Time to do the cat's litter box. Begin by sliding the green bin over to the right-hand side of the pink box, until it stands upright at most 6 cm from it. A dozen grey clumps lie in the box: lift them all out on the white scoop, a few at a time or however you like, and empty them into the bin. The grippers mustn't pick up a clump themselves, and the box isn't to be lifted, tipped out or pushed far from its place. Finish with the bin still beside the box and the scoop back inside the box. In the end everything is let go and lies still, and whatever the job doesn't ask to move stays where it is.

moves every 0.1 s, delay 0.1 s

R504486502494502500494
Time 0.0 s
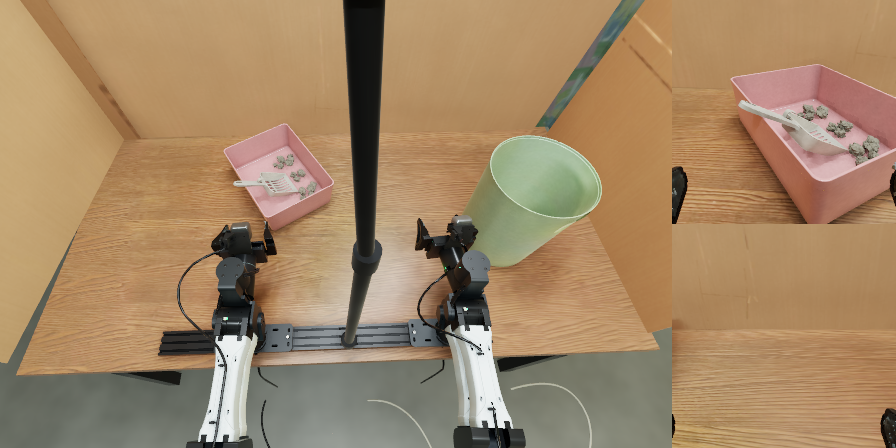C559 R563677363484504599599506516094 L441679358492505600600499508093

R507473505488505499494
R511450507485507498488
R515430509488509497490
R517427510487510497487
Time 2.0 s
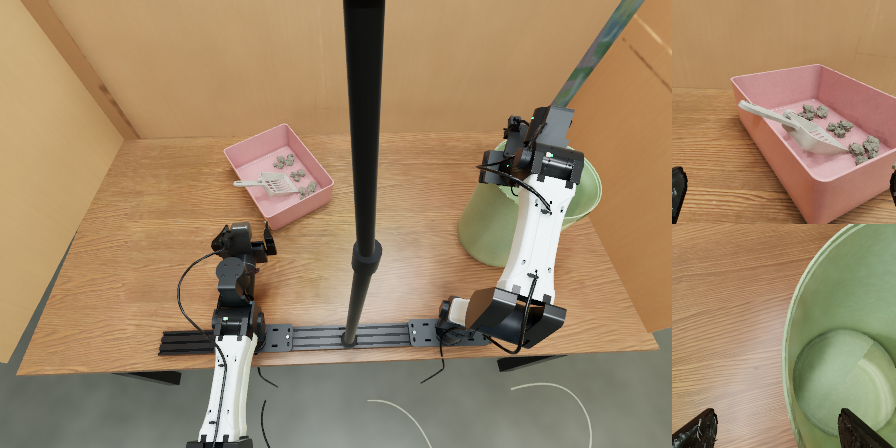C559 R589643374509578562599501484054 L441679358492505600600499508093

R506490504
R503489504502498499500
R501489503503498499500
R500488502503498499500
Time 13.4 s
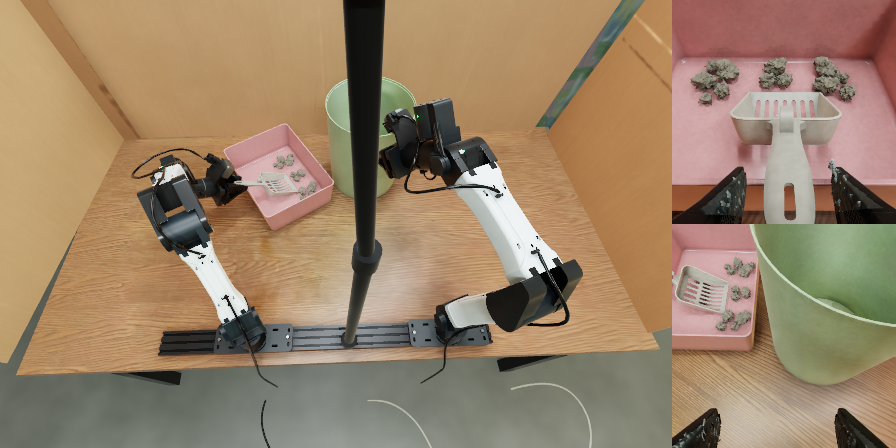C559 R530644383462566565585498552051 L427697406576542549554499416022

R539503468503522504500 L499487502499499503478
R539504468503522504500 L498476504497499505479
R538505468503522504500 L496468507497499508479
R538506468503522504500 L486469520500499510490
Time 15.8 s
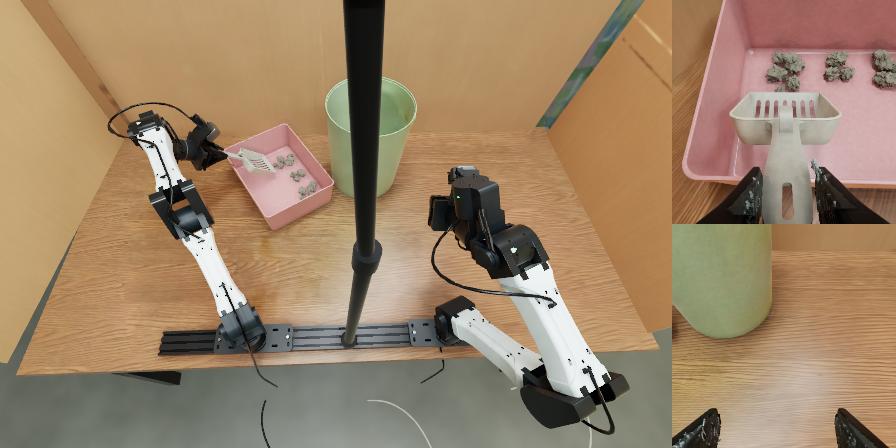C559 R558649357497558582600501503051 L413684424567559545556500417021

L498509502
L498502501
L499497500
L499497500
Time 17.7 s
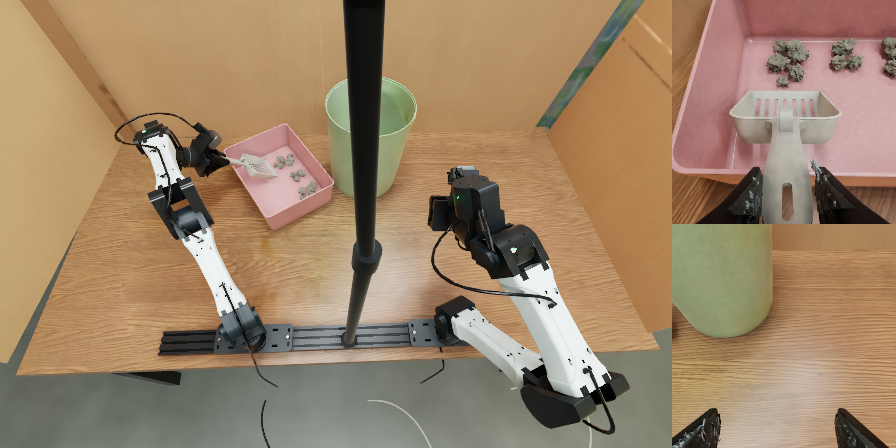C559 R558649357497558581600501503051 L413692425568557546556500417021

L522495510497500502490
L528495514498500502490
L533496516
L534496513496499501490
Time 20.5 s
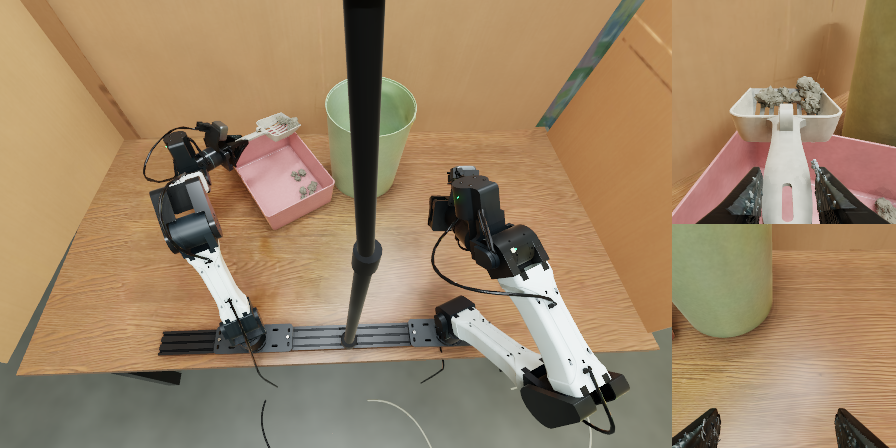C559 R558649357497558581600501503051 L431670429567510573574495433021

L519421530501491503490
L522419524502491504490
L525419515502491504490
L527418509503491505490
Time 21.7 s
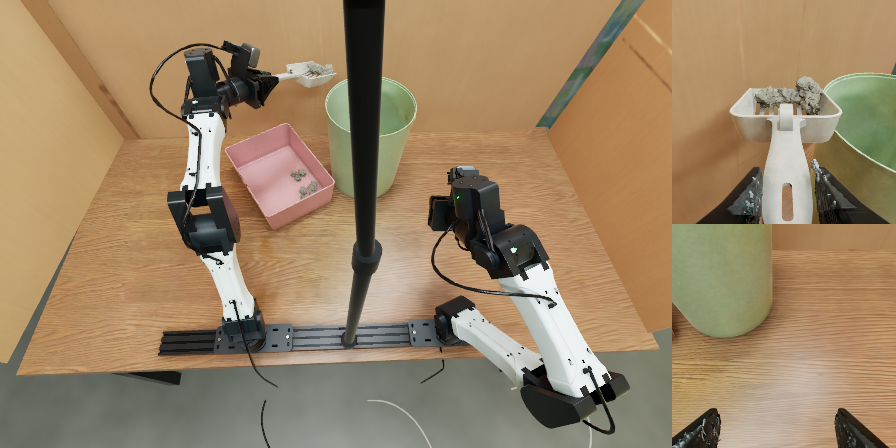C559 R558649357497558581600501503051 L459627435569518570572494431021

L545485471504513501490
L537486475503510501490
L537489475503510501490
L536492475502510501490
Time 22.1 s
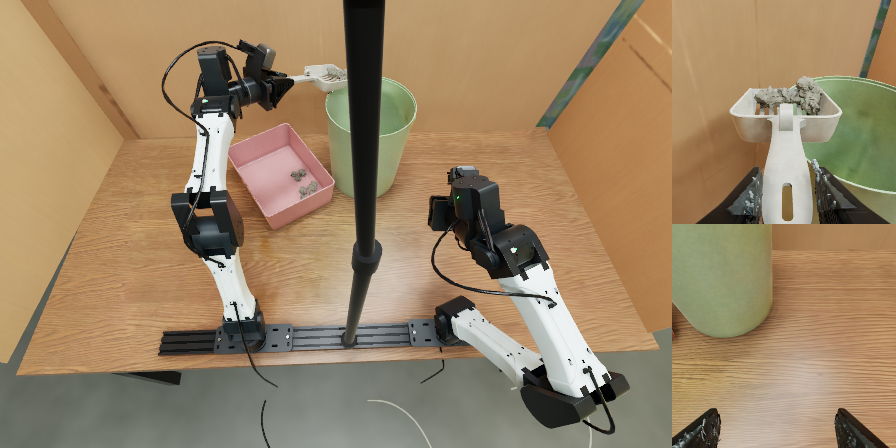C559 R558649357497558581600501503051 L470625430576517562564496423021

L539494474501511501490
L536493475502510500490
L530493477502509500490
L525492480502507501490
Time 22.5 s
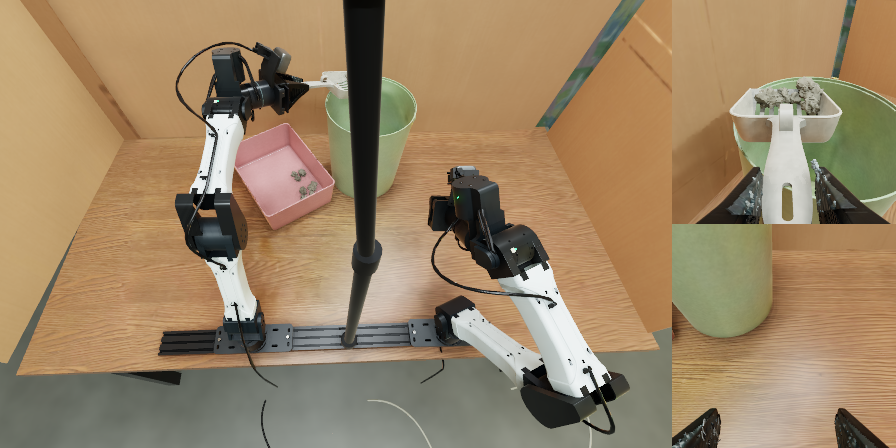C559 R558649357497558581600501503051 L480625425583517553555495417021

L522492482502506501490
L520491483503505501490
L517490484503504500490
L516490485502504500490
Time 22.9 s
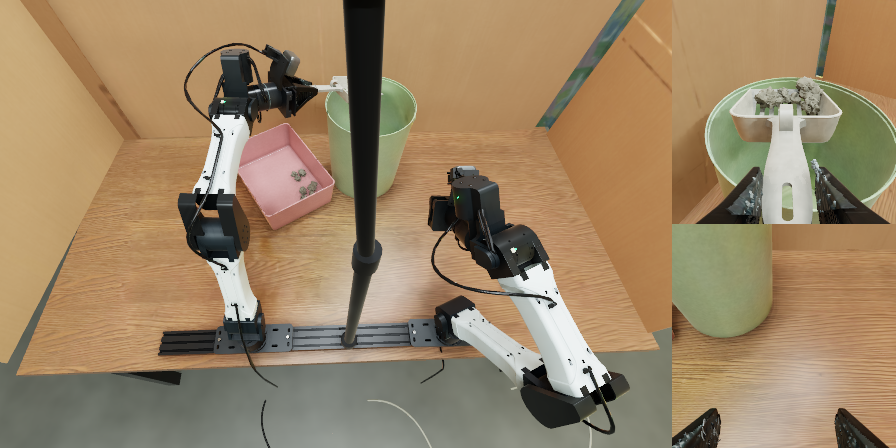C559 R558649357497558581600501503051 L485626423586517548550495413021

L515491485502503500490
L516491486502503501490
L515492486502503501490
L512491487483499491490
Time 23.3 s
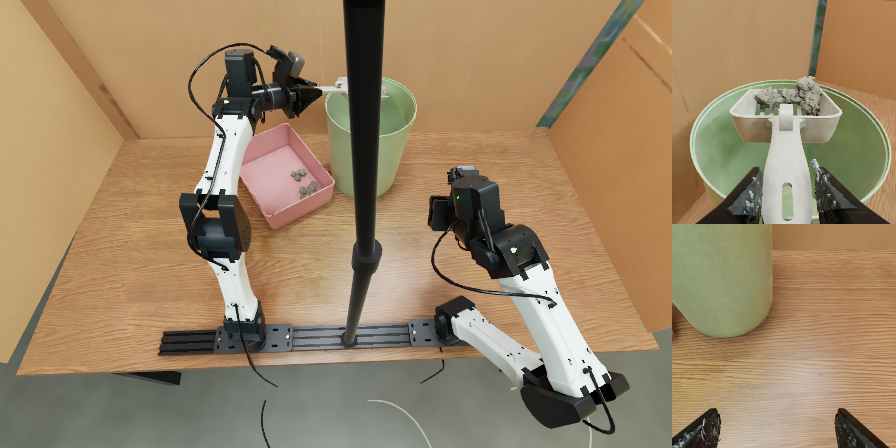C559 R558649357497558581600501503051 L488626421587517546547495412021

L509490489464494481490
L508490490447490473490
L508490490438489468490
L507490490434488466490
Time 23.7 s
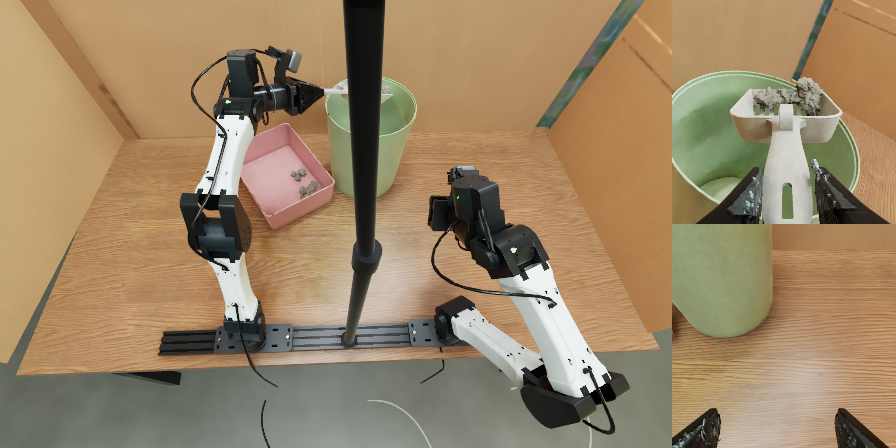C559 R558649357497558581600501503051 L489626421588517545548459422021

L507489490432487465490
L507489491431487465490
L507489491431487465490
L507489491431487465490
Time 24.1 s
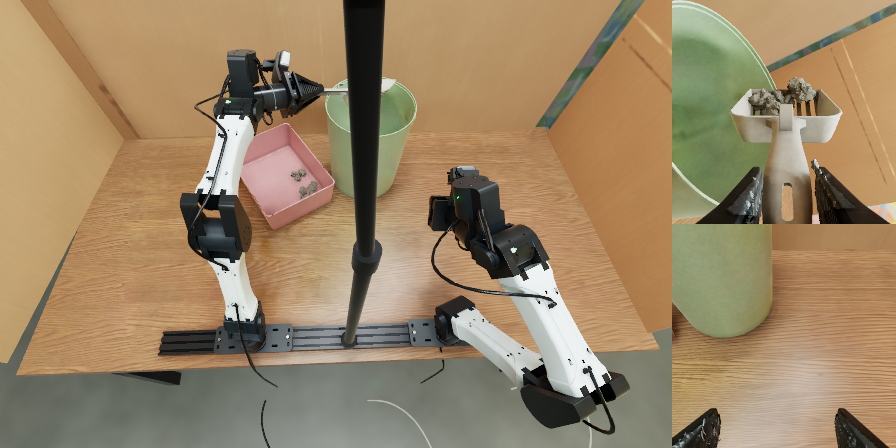C559 R558649357497558581600501503051 L488626421587517546532409473021

L507489492431487465490
L506489492431486465490
L506489492431486465490
L506489493450490475490
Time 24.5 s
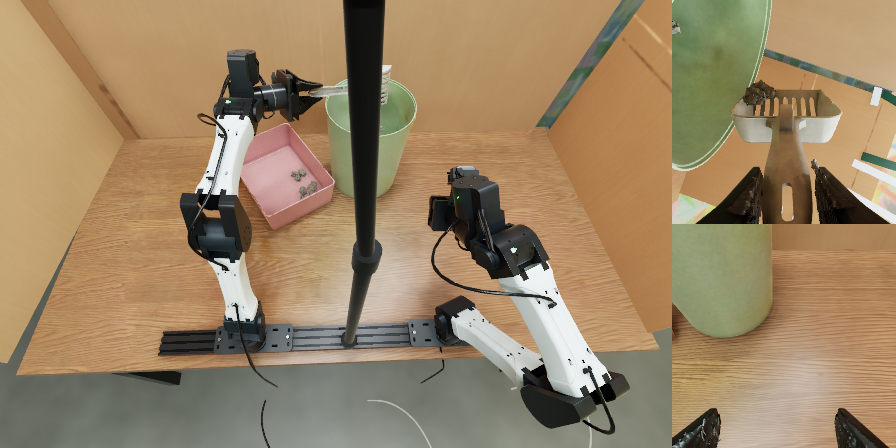C559 R558649357497558581600501503051 L488626421587518546493412548021

L506489493470494484490
L506489493486496492490
L506489493494498496490
L506490493497499498490
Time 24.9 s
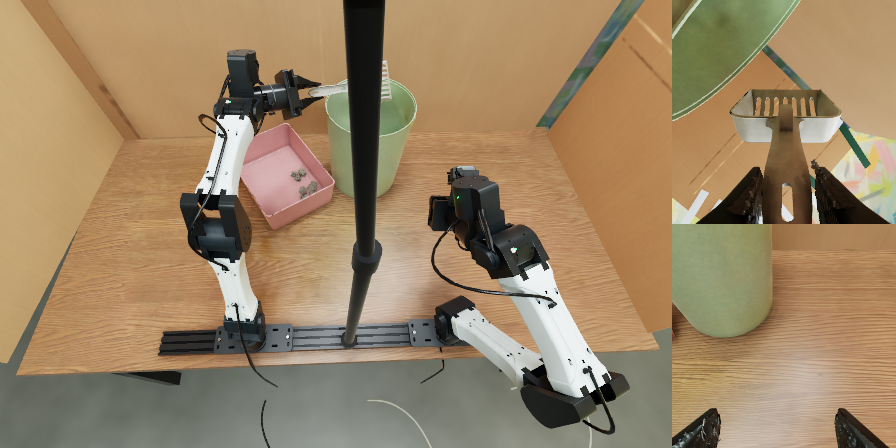C559 R558649357497558581600501503051 L489626421587518546480428567021

L506490493
L505490494
L503491495
L500495498
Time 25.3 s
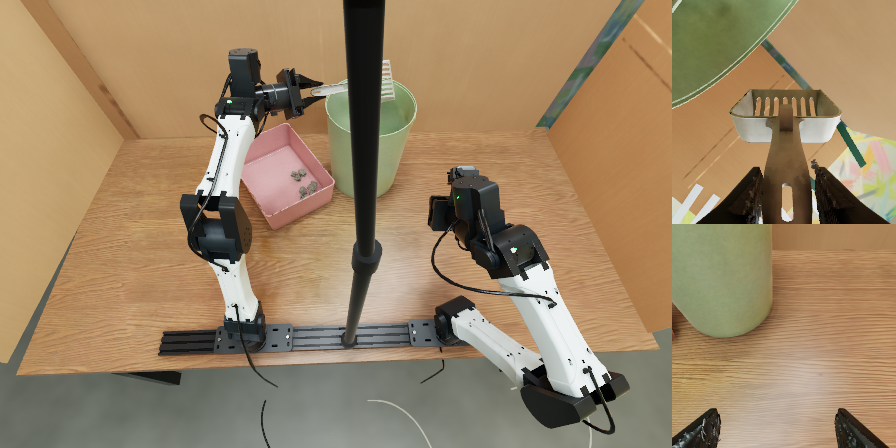C559 R558649357497558581600501503051 L490625419587518545479430569021

hold
L499501502
L499502502
hold
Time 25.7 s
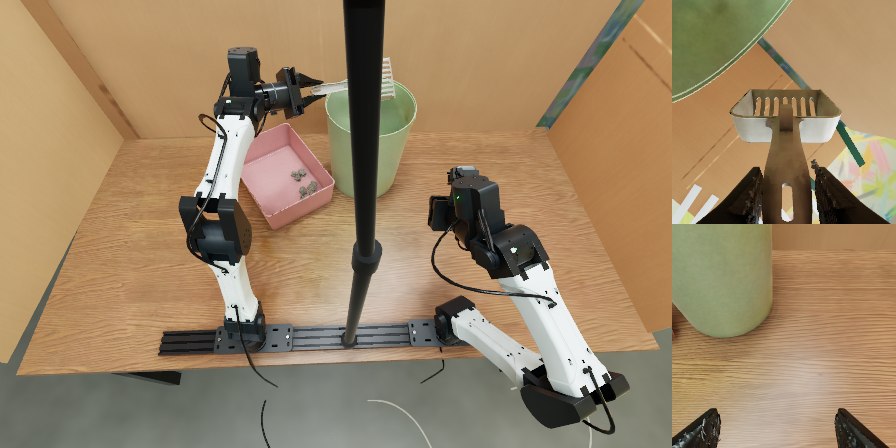C559 R558649357497558581600501503051 L490623419587518546478430568021

hold
hold
L500501501520503510490
L500501501540507519490
L500501501556510528490
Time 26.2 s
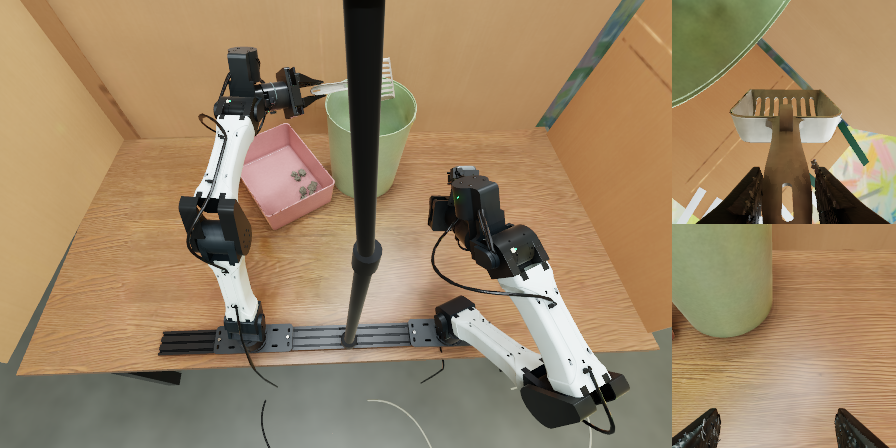C559 R558649357497558581600501503051 L490623419587518546482424563021

L500501500564512532490
L501502500568513534490
L501502500570513535490
L501502500570513535490
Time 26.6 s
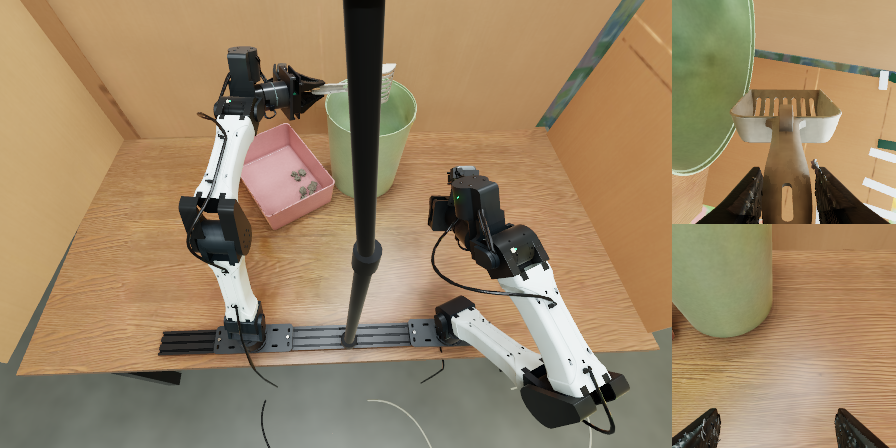C559 R558649357497558581600501503051 L490623419587517547518402502021

L501502499571513536490
L501502499571514536490
L501502499572514536490
L487502493555510528490
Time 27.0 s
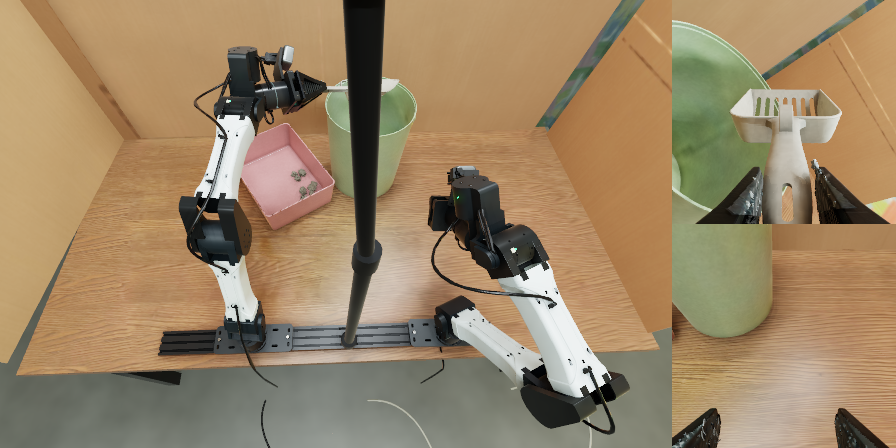C559 R558649357497558581600501503051 L490623419587516546542427446021

L473502487538505520490
L472503485522503512490
L464503484515501508490
L462508483511501507490
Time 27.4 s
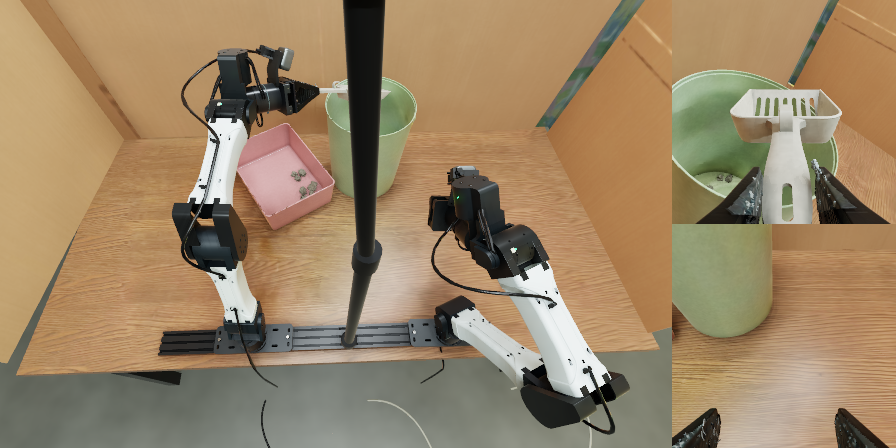C559 R558649357497558581600501503051 L485621415586516548550463422021

L458511481509501506490
L470509486507501504490
L471507485508502504490
L469509483507502504490
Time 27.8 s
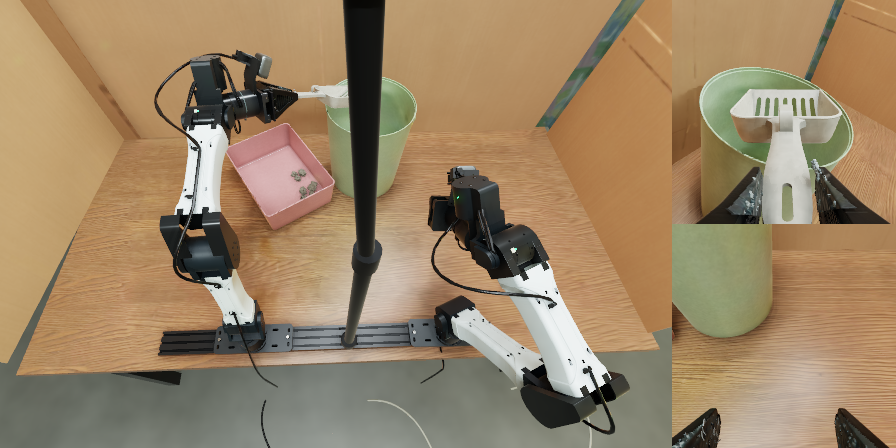C559 R558649357497558581600501503051 L473621410584517551554474420021

L460510481508501505490
L471508485507502504490
L472507484508502504490
L469508483508502504490
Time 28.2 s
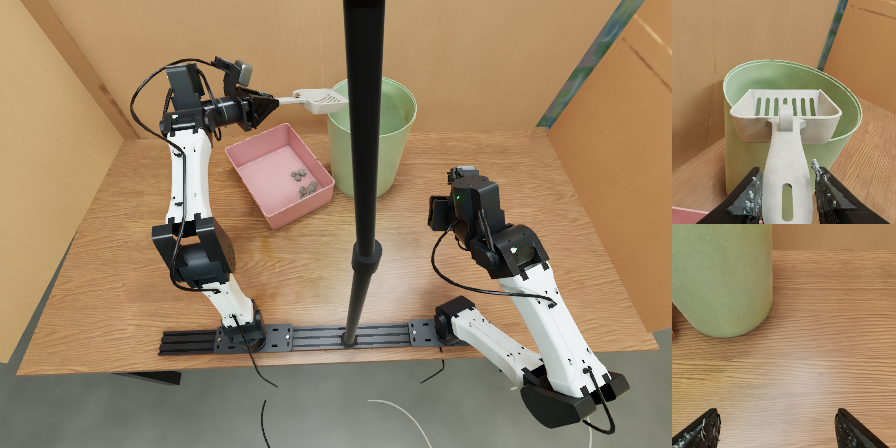C559 R558649357497558581600501503051 L462622406582518554557480420021

L460509480509501505490
L472507486509502504490
L474510488510503505490
L473515486509502506490
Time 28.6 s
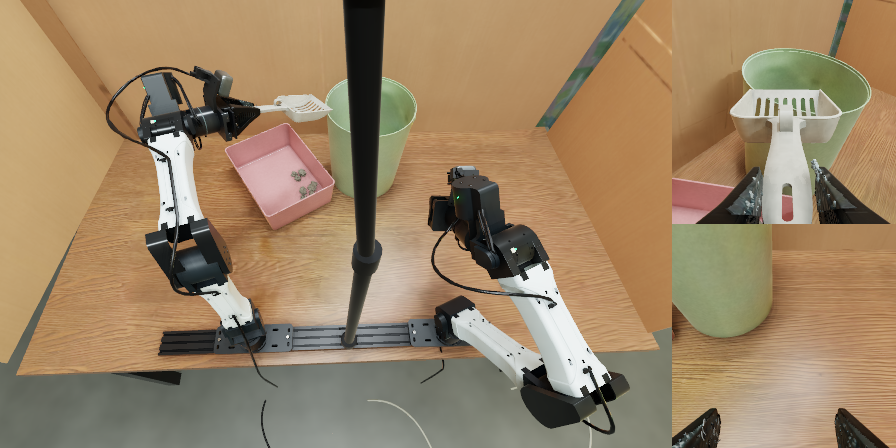C559 R558649357497558581600501503051 L452625402580520556559486420021

L464519487509501508490
L471528494507501511490
L480536502506502512490
L484547508502501513490
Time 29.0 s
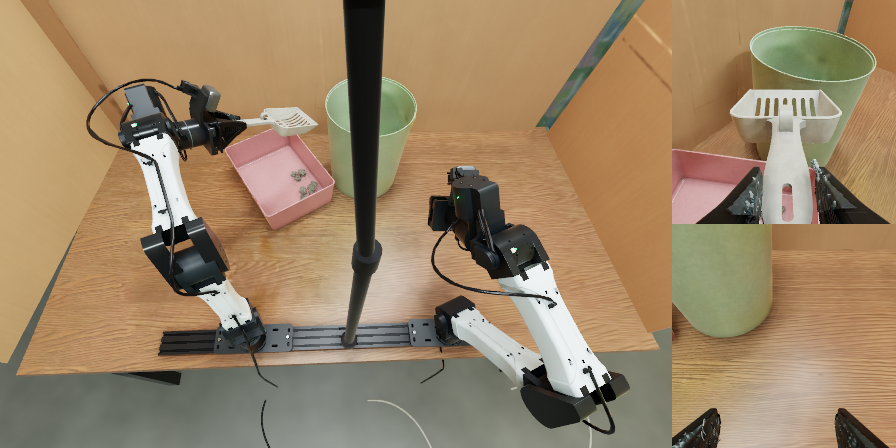C559 R558649357497558581600501503051 L444629396578525557561493421021

L486542508499500508490
L486550506495500507490
L486556503492500508490
L486564502490500509490
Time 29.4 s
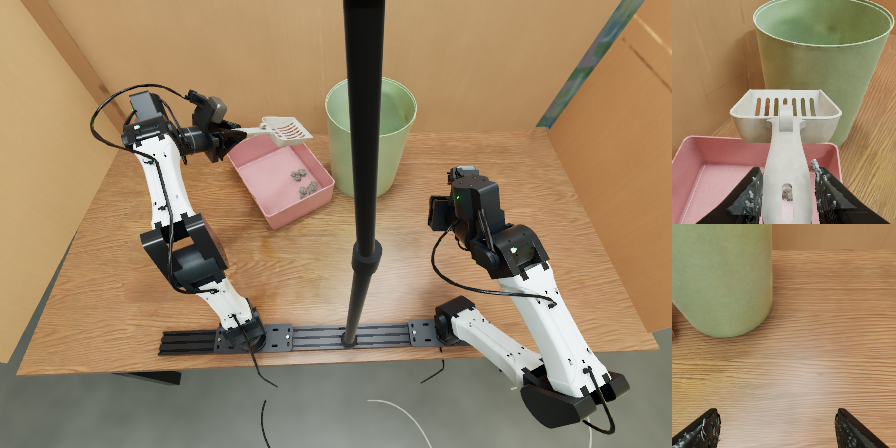C559 R558649357497558581600501503051 L442638397575533557560502420021

L487551503492500506490
L489551499491501507490
L490554495490502508490
L490562492489503509490
